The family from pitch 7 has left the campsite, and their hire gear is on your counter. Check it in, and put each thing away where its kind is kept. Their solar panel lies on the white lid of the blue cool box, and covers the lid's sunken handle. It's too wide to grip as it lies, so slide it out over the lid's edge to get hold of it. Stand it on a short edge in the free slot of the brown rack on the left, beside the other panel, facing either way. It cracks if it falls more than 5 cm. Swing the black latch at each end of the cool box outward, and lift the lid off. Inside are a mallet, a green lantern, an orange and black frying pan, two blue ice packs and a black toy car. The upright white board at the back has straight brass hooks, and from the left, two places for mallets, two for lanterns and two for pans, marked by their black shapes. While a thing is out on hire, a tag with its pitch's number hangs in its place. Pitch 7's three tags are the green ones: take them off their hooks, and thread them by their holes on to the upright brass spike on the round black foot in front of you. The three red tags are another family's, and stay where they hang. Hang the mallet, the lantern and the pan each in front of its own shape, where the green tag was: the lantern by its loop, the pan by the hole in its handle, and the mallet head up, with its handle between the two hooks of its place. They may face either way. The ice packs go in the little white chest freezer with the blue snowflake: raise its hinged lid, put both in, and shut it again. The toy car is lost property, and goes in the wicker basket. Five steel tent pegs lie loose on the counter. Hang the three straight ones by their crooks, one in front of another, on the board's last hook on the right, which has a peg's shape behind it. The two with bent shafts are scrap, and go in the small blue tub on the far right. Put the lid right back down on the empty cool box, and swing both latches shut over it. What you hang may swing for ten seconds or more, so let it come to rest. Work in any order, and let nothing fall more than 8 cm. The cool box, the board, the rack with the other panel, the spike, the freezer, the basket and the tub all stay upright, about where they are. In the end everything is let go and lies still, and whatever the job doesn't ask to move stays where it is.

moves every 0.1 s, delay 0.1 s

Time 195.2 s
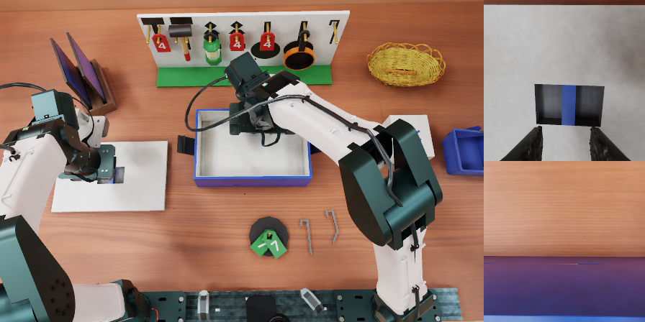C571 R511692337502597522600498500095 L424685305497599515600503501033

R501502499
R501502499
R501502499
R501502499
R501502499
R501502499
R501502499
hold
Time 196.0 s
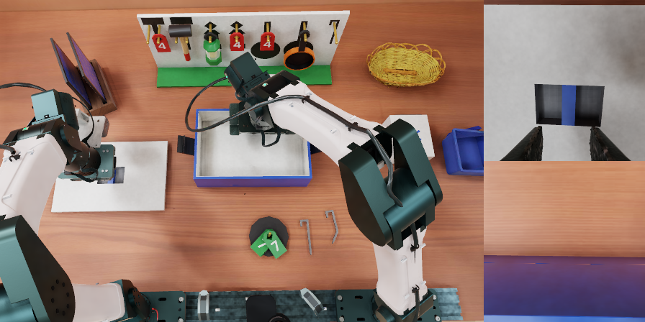C571 R511692337502597522600497500095 L424685305497599515600503501033

hold
hold
R500500500500500500460
R500500500500500500460
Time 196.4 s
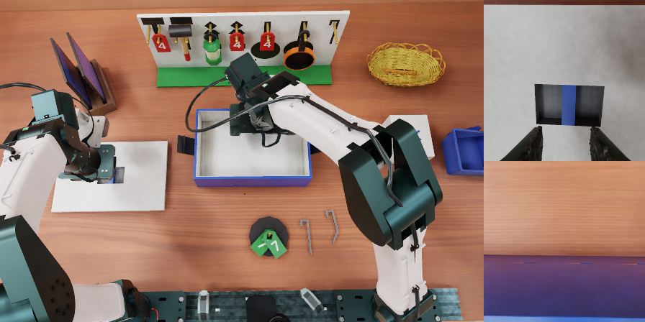C571 R511692337503597522600497500086 L424685305497599515600503501033

R500500500500500500460
R500500500500500500460
R500500500500500500460
hold
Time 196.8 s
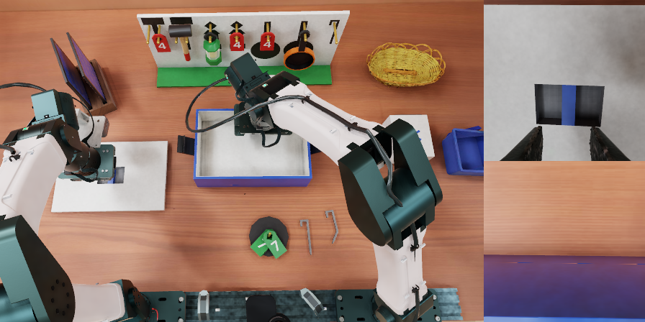C571 R511692337503597522600497500076 L424685305497599515600503501033

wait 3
R499491499502500501490
R498483498503500502490
R499464496507500505490
R500445496511499507490
R500425499515500510490
R499413503518500512490
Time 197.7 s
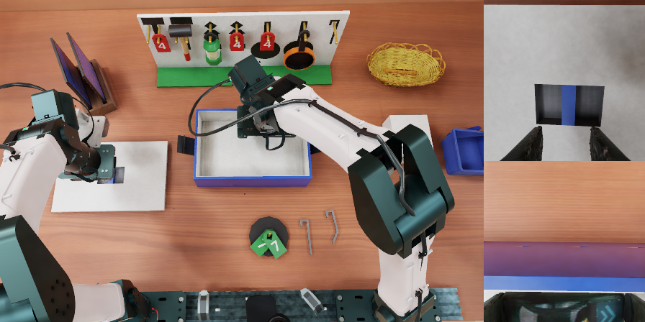C571 R513687335501597525600499500076 L424685305497599515600503501033

R510427506515501510490
R521447508512501507490
R540471515507502502490
R553484521505502500490
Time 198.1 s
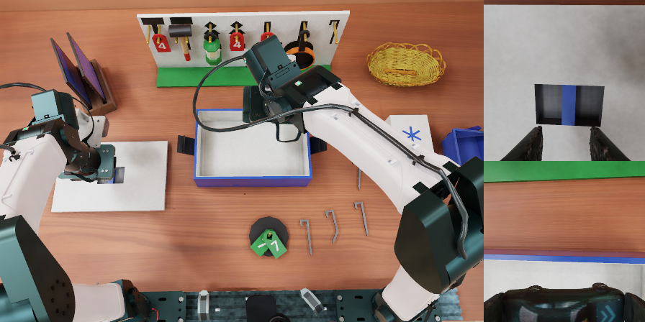C571 R517669337493592538600507499076 L424685305497599515600503501033

R561488526504502499490
R563487527505501499490
R563486528505500499490
R562489527504499499490
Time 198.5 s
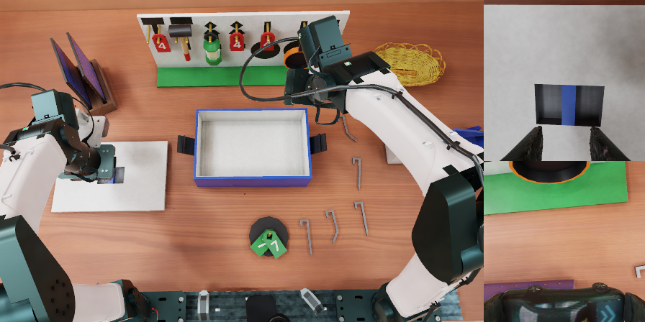C571 R539670347500592540600504491076 L424685305497599515600503501033

R561491528504498499490
R560492532504498499490
R560493535504498498490
R560493537505498498490
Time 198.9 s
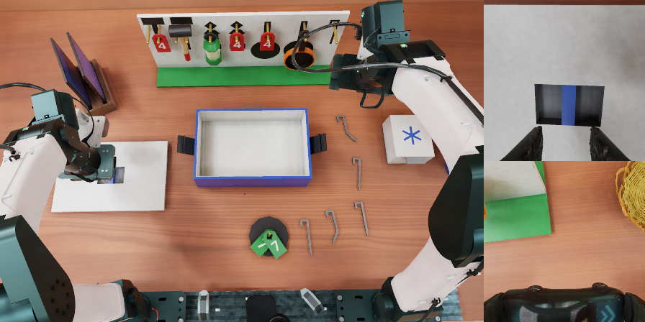C571 R563671356505591540599500486076 L424685305497599515600503501033

R560492537505498498490
R561492537505499498490
R556494534504499498490
R552498530503499499490
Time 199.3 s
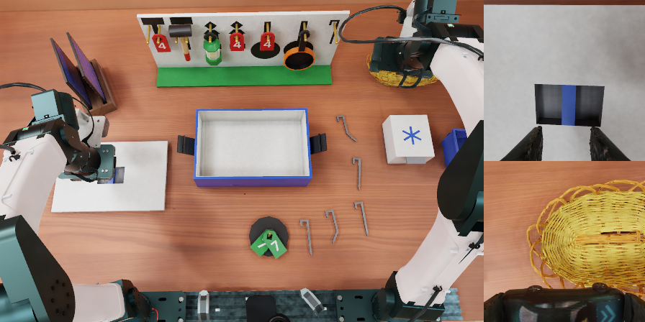C571 R586672367511590542598497482076 L424685305497599515600503501033

R535511523500498500490
R522523517497497502490
R507533511495496503490
R499537508494496504490
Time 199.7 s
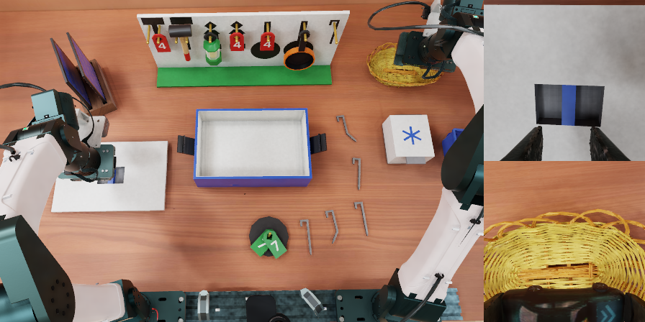C571 R600681374513591539598495480076 L424685305497599515600503501033

R495529507496497504490
R496519508498498503490
R497503509
R497499507
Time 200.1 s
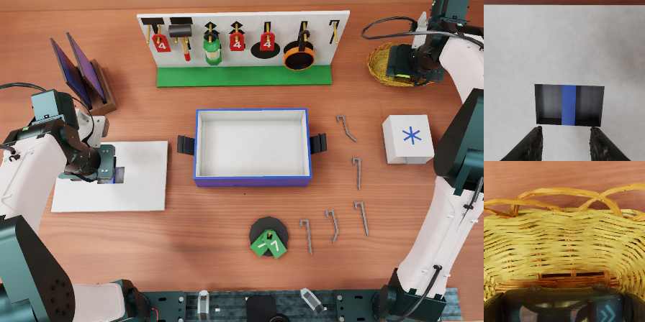C571 R600692374511594532598495482076 L424685305497599515600503501033

R496499505
R496499504
R496498504
R496499504
R497499504
R497498502
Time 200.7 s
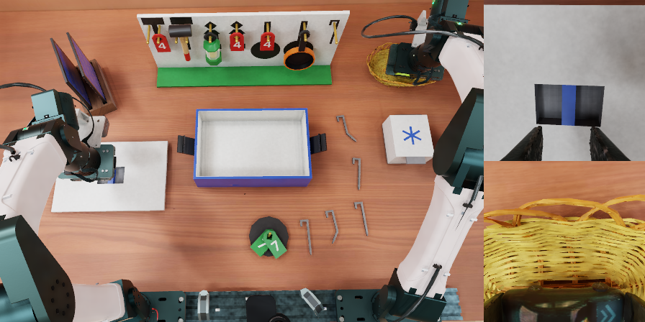C571 R600692375510594533598496483076 L424685305497599515600503501033

R498498501
R498499500
hold
R500499500500500501515
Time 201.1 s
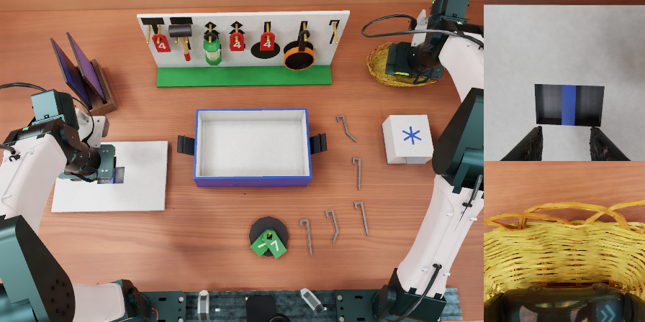C571 R599692376509594533599497483076 L424685305497599515600503501033

R500499500500500501515
R500499501500500500513
R501498501
R502498501
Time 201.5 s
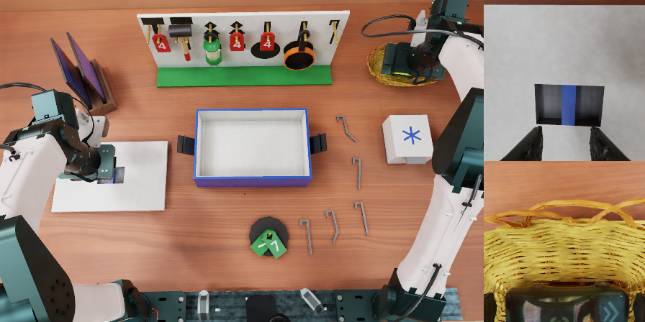C571 R599693375508594533599498484090 L424685305497599515600503501033

R502498500
R501498500
R501498500
hold
R502498500
hold
R501490500502500499500
R501482500503500499500
R499465500506500498500
R498447500509500498500
R493437494510499497496
R490436487510498497500
R478457473503494498486
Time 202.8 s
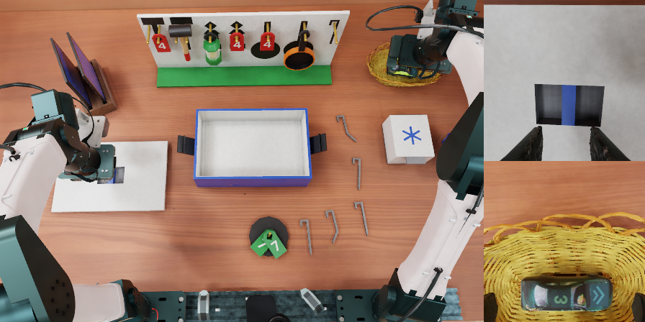C571 R599682375509592538599498484088 L424685305497599515600503501033

R465478462496491498488
R452494451491488499479
R446499445489486499484
R447497442489486498477
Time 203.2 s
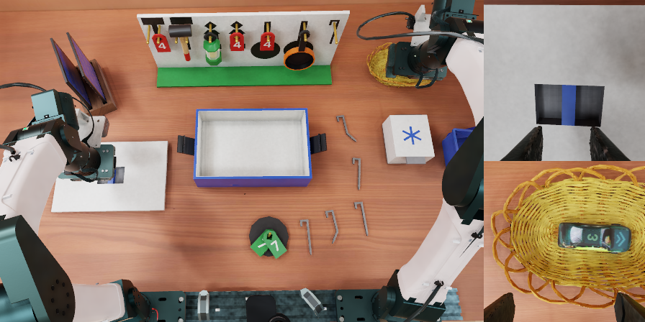C571 R588677362506594533600497493063 L424685305497599515600503501033

R448495443490486498484
R451496445491486498480
R454499447491487498487
R467507459490490499489
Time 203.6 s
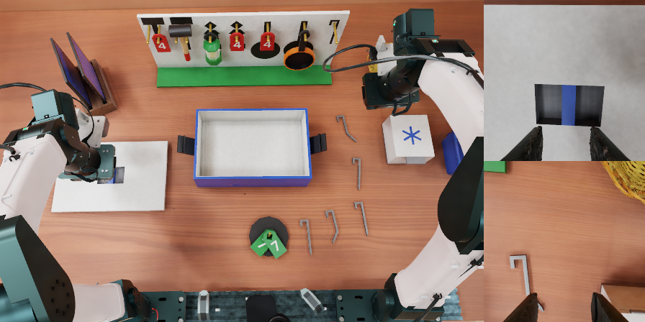C571 R571679344502598519599496509035 L424685305497599515600503501033

R477514470490493499495
R489520482492497499500
R494525487491498499500
R497523489492499499500
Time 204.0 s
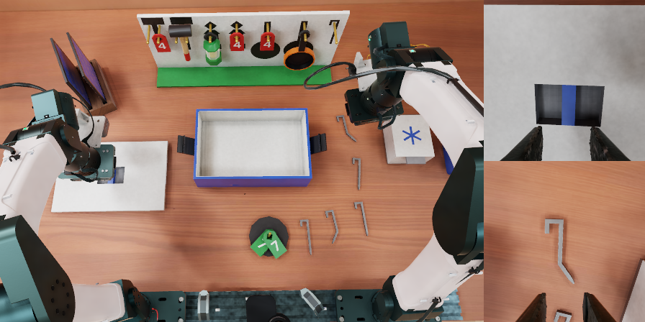C571 R564681336502599511599497517027 L424685305497599515600503501033

R498517491494499499500
R498507493
R498504494
R498504494
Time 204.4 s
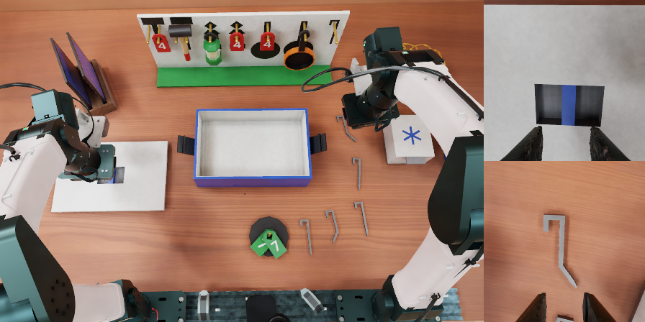C571 R563685336502600507598497517027 L424685305497599515600503501033

R498504494
R498504494
R499504494
R500503496
R500501498
hold
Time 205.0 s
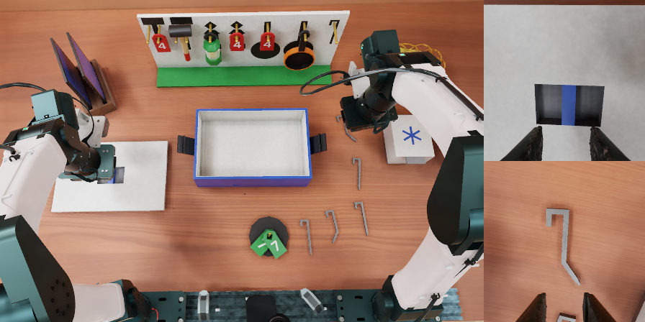C571 R563687334502600506598497518027 L424685305497599515600503501033

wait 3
R499507504499501500500
R499515508498503500500
R498521510497503500500
R498520514497504500500
R498513518500504500500
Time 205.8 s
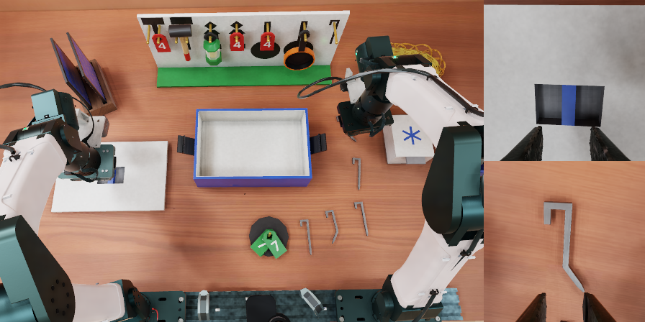C571 R563693333503600499598497518027 L424685305497599515600503501033

R498508519502504500500
R499505515502504500500
R499504514502503500500
R499505513502503500500
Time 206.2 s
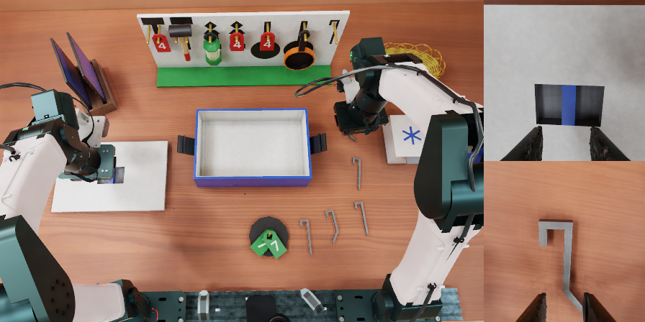C571 R563697335504600496599497516027 L424685305497599515600503501033

R499506512
R499507512501502500500
R499506511
R499503511
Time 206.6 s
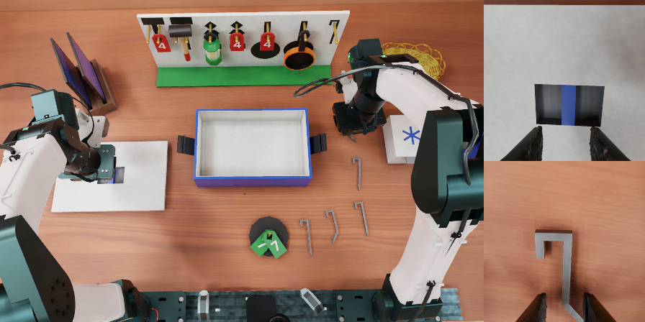C571 R562699336504600495599497515027 L424685305497599515600503501033

R499500510
R499500510
R499500510
R499501510
R499501507
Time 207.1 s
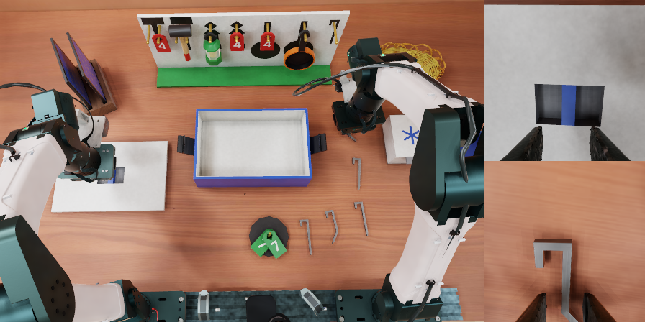C571 R562699337504600496599497515027 L424685305497599515600503501033

R499501504
R500500502
hold
hold
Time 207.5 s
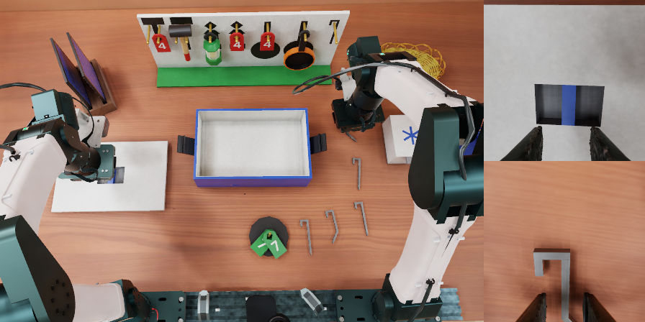C571 R562699338504600497599497514027 L424685305497599515600503501033

hold
R500500501500500500473
R500500501500500500473
R500501499499500501493
hold
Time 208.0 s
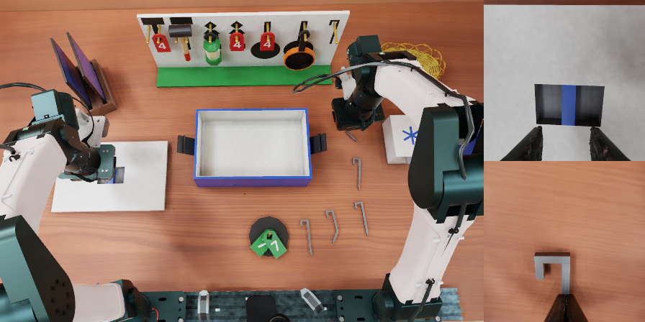C571 R562699338504600497599496514004 L424685305497599515600503501033

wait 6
R500492499502500500498
R500483499505500500498
R502464499509501501498
R504445497514502501498
R516435498518508501498
R527436495518515501498
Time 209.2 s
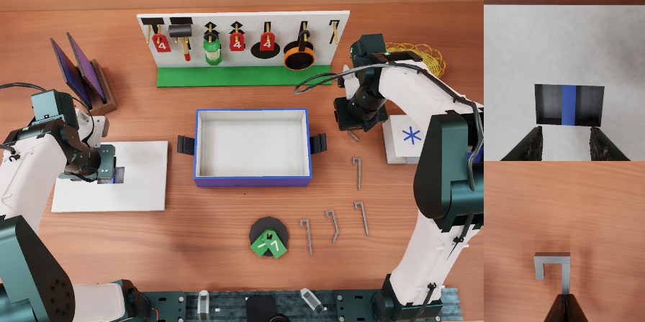C571 R563693337503600502599496513004 L424685305497599515600503501033

R547456488514525501498
R560474483510533501498
R567483479507537501498
R568484479507539501498
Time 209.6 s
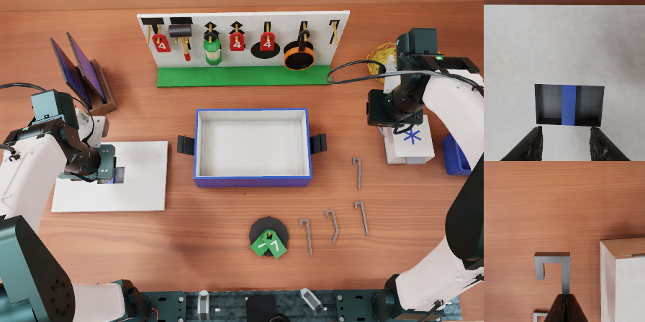C571 R578681334504599513599498488004 L424685305497599515600503501033

R567482480508539500498
R568481480509540499498
R568481479508540499498
R569481478507540498498
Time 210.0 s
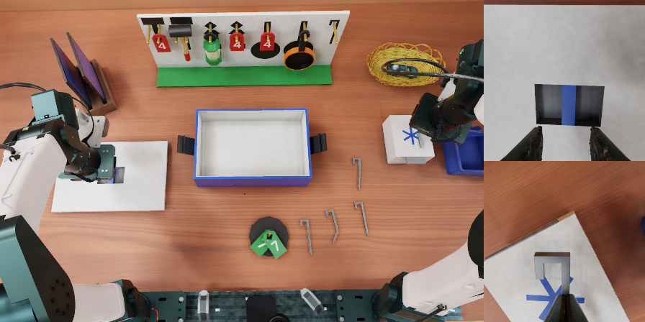C571 R602680329507599514586501448004 L424685305497599515600503501033

R567482479507539498498
R565480483507538497498
R554491489504531498498
R542506492500524500498
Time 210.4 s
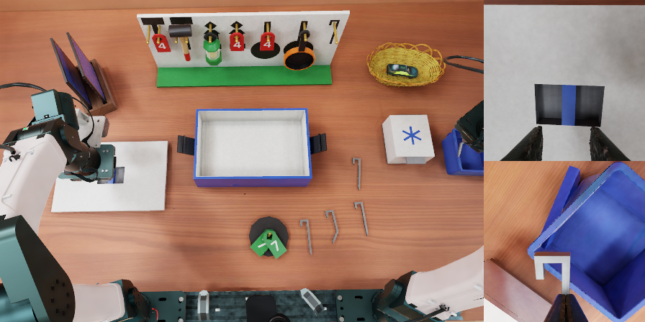C571 R624678323512598514558504419004 L424685305497599515600503501033

R524529493494515503498
R513539495491509505498
R508533498492505503498
R507523500494503502498
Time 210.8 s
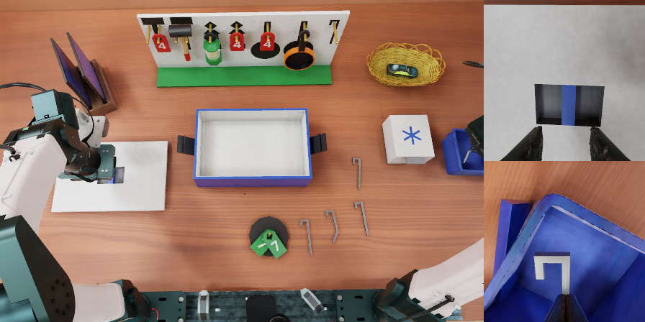C571 R630690321507600504546500411004 L424685305497599515600503501033

R508506501498503499498
R509496501500502497498
R508492501501502497498
R508492500501502497498
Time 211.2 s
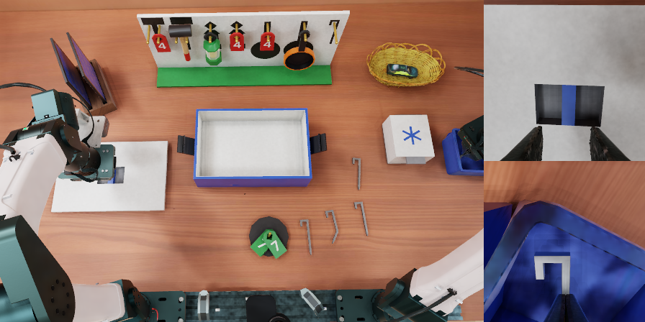C571 R630696321504600500545498411004 L424685305497599515600503501033

R507492500501502497498
R507493499500502497498
R506493499500502497498
R505494500501501497498
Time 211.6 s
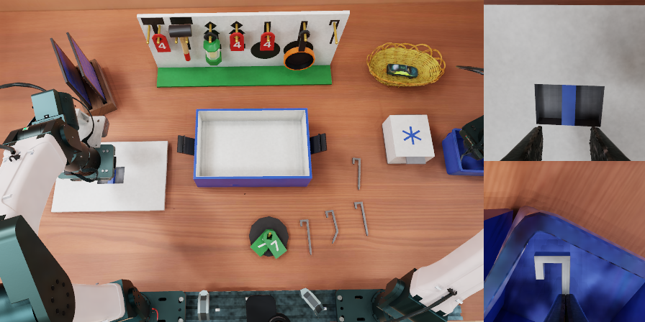C571 R631695321505600500544498410004 L424685305497599515600503501033

R503495500
R501496499
R500496500
R500496500
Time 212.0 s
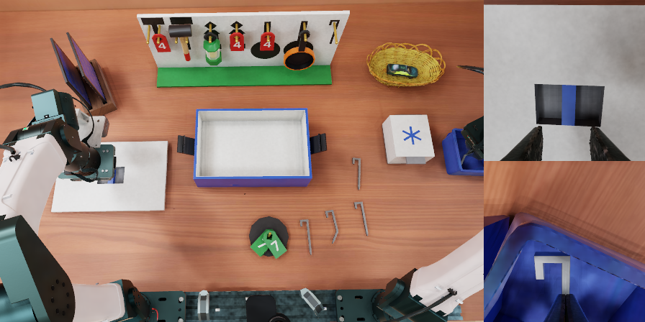C571 R632695321507600500544497410004 L424685305497599515600503501033

R500496500
R499496500
R500496500
R499498499
hold
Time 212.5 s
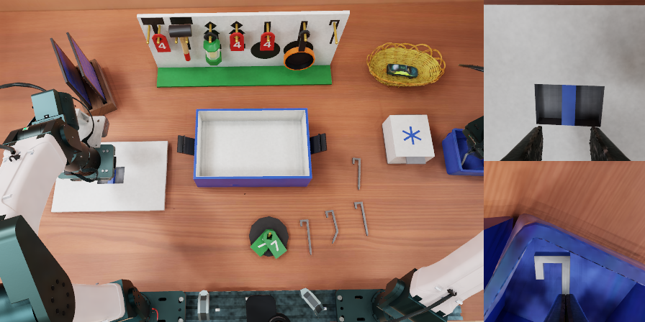C571 R633693321508600501544497410004 L424685305497599515600503501033

R499502498
R499502499
hold
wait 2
R499501500499500501518
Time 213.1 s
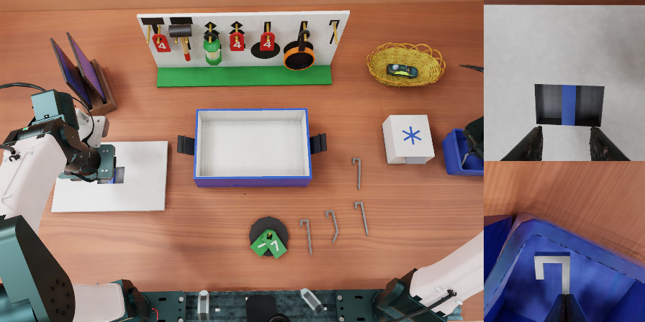C571 R632693321507600500544497410004 L424685305497599515600503501033

R500501500499500501518
R500501500500500500512
hold
hold
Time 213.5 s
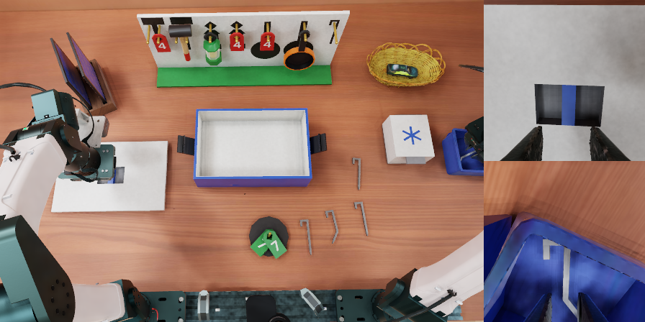C571 R632693321507600500544497410020 L424685305497599515600503501033

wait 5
R500492500502500499500
R500482500504500497500
R497464500508499495500
R496449501511499492500
R483453499511493493500
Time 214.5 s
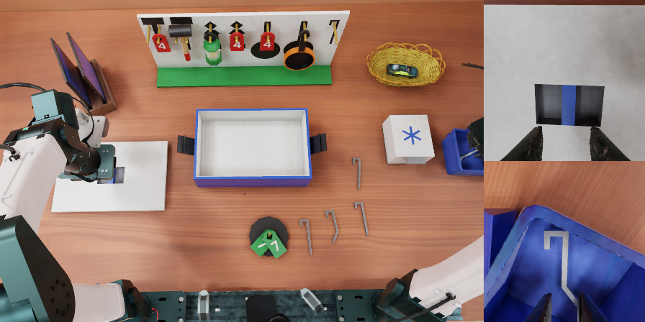C571 R632688320510599505543500410020 L424685305497599515600503501033

R470465496508487494500
R448486491504477497500
R431497491501469499500
R421502489500463500500
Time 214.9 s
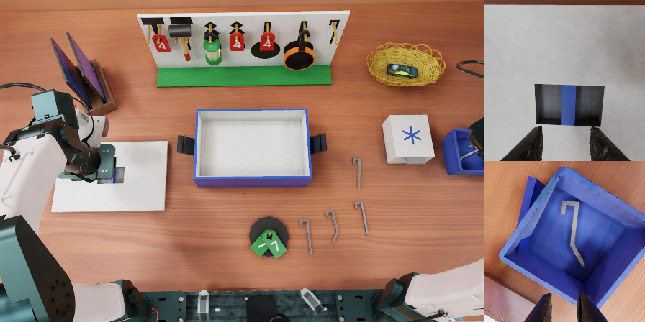C571 R622676316515598514554504416020 L424685305497599515600503501033

R419501489501461500500
R418501489501460500505
R417501488501460500505
R420503488501462500500
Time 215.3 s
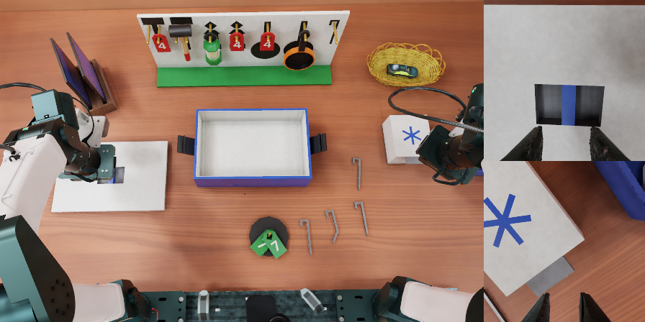C571 R595677311510598519582502443024 L424685305497599515600503501033

R423504486500464501500
R440511488497472501500
R455519491493479501500
R474526494491488501500
